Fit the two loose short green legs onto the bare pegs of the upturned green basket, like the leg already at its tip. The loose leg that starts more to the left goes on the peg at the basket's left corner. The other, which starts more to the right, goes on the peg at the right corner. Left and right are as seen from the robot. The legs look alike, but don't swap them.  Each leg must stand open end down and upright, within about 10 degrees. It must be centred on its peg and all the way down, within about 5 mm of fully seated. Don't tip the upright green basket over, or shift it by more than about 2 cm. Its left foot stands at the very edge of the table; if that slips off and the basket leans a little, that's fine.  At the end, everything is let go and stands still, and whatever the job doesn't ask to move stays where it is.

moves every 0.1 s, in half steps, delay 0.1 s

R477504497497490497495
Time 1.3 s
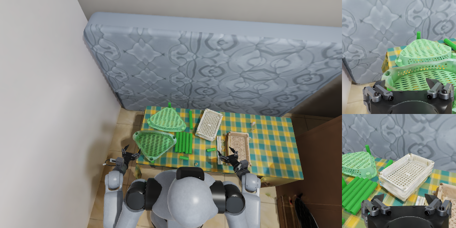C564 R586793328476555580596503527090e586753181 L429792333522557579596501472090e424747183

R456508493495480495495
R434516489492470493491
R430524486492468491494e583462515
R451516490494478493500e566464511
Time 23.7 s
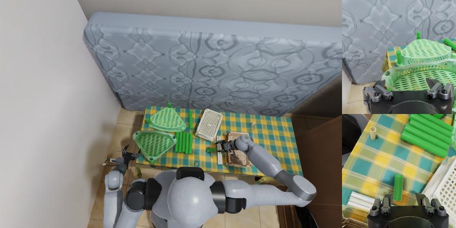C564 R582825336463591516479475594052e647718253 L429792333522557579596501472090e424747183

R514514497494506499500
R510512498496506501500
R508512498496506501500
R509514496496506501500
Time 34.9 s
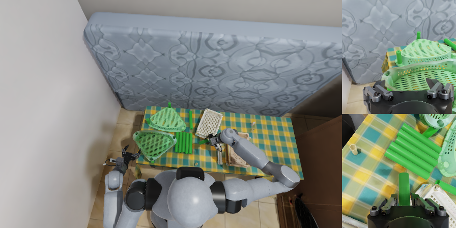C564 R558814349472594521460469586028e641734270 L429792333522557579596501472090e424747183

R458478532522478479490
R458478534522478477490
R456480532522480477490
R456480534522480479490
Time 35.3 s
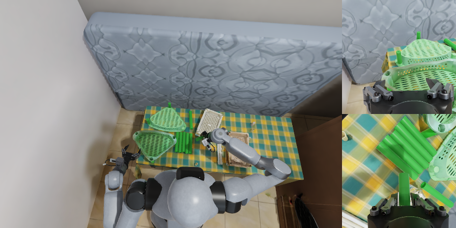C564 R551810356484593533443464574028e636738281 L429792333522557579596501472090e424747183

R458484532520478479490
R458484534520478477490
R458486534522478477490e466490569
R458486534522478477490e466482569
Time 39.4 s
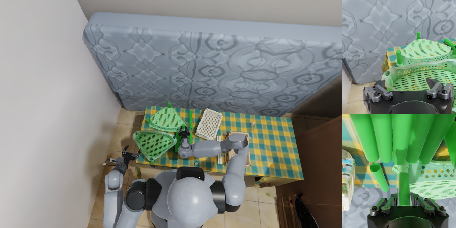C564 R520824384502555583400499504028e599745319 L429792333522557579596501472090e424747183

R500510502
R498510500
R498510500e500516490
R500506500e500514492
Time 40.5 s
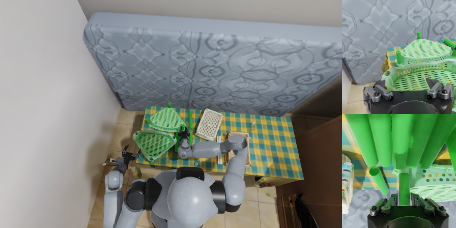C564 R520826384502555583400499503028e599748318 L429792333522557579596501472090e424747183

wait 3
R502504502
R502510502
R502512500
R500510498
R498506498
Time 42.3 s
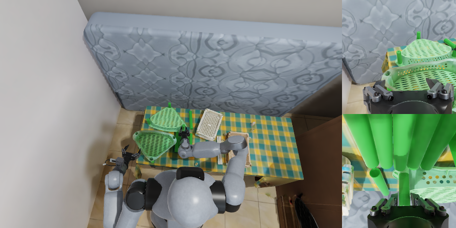C564 R520828385503555583400499504028e599748317 L429792333522557579596501472090e424747183

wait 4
R500502498500500500514
R500502498500500500513
R500502498500500500511
hold
hold
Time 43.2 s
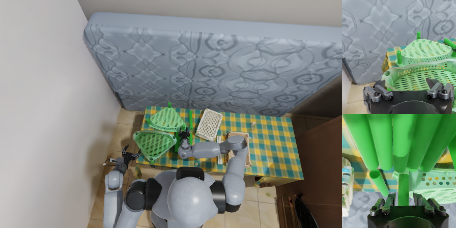C564 R520828384502555583400499504040e599748317 L429792333522557579596501472090e424747183

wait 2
R500484490
R499470478
R496434462
R501406455
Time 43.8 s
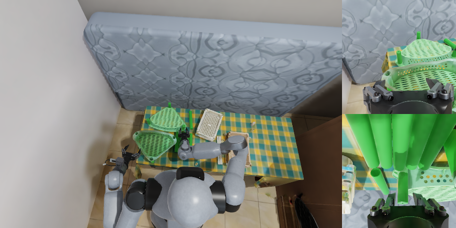C564 R521823379504555583400500505040e600751314 L429792333522557579596501472090e424747183

R494386464e554550429
R493380477e520716277
R517430482497506503500e501676314
R531464493497510503500e493592391
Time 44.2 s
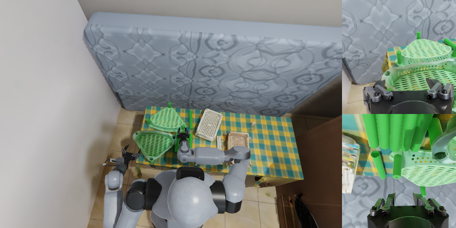C564 R518803374501555584400501501040e604763300 L429792333522557579596501472090e424747183

R518492500499508504500
hold
hold
hold
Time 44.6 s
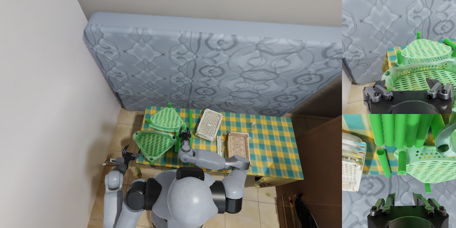C564 R520803374503555583400499504040e603772290 L429792333522557579596501472090e424747183

hold
hold
hold
hold
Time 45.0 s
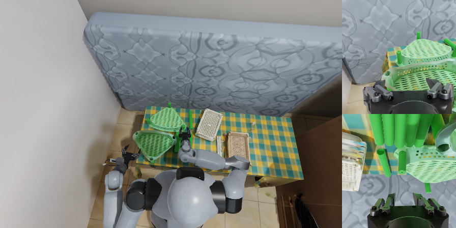C564 R520802374503555583400499504040e603772290 L429792333522557579596501472090e424747183

hold
hold
hold
hold
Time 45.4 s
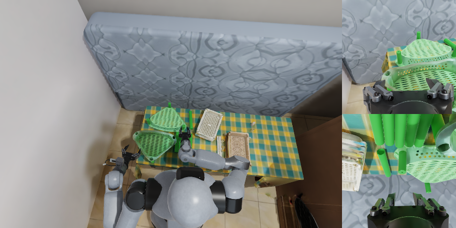C564 R520802374503555583400499504040e603772290 L429792333522557579596501472090e424747183

hold
hold
hold
hold
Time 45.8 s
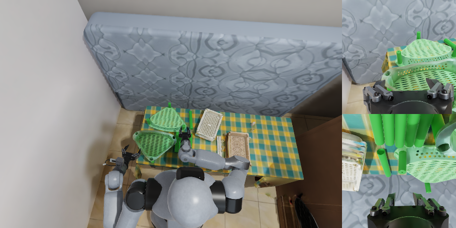C564 R520802374503555583400499504040e603772290 L429792333522557579596501472090e424747183

done
